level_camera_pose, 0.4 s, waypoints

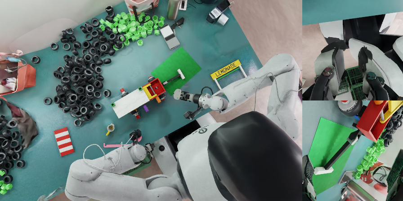R 161 1154 83, -75 62 22, -62 -78 7, 110. L 0 1187 -228, 36 93 0, 80 -31 51, 17. Camera 1265, 0 100 4, 100 0 0
R540788271425562522438422507110 L500797193536593500580469551017

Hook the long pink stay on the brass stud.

L486792192524597501553486584018
